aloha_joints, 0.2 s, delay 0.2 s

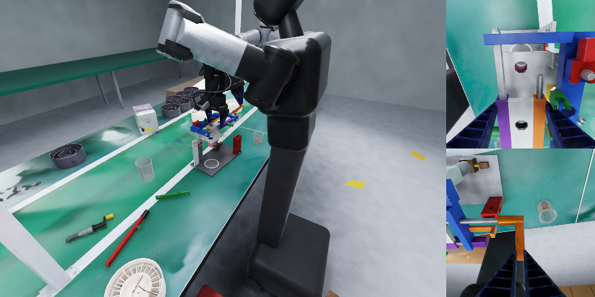R joints -93 -63 75 -110 -116 88 -14, 248 -136 257, -29 4 -95, -14 -99 0, 12. L joints -114 51 -97 -120 -78 -68 97, 278 70 220, 1 9 -100, 99 -14 0, 64. Camera -163 769 644, 41 -72 -56, -87 -50 0
[-1.985, 0.890, -1.685, -2.088, -1.370, -1.181, 1.700, 0.62, -1.632, -1.098, 1.309, -1.914, -2.024, 1.534, -0.250, 0.11]

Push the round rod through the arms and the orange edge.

[-1.985, 0.890, -1.685, -2.088, -1.370, -1.181, 1.700, 0.22, -1.640, -1.073, 1.310, -1.902, -2.025, 1.531, -0.230, 0.00]
